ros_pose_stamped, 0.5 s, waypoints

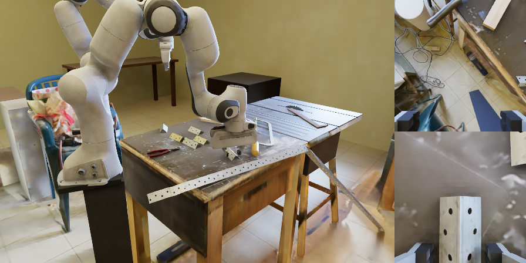R 524 -302 19, 0 0 -100, 100 -2 0, 47. L 404 369 290, 0 0 -100, -28 -96 0, 77. Camera 42 -1251 521, 30 88 -36, 95 -32 0
right_pose: {position: {x: 0.5236, y: -0.3019, z: 0.0186}, orientation: {x: -0.714, y: -0.700, z: 0.000, w: 0.002}}
right_gripper: {position: 0.0471}
left_pose: {position: {x: 0.4038, y: 0.3694, z: 0.2903}, orientation: {x: -0.990, y: 0.139, z: 0.001, w: 0.001}}
left_gripper: {position: 0.0766}

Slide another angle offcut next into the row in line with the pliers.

right_pose: {position: {x: 0.5247, y: -0.3022, z: 0.0156}, orientation: {x: -0.716, y: -0.698, z: 0.000, w: 0.002}}
right_gripper: {position: 0.0278}
left_pose: {position: {x: 0.4039, y: 0.3693, z: 0.2904}, orientation: {x: -0.990, y: 0.139, z: 0.001, w: 0.000}}
left_gripper: {position: 0.0779}
